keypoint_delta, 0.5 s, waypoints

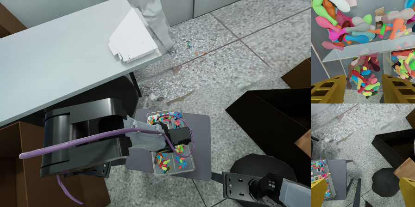R 382 244 178, 8 87 48, 99 -2 -14, 93. L -14 659 62, 0 100 0, 100 0 -2, 44. Camera 561, -6 92 38, 100 7 0

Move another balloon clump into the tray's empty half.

R500500500 L504485550502500509502500491
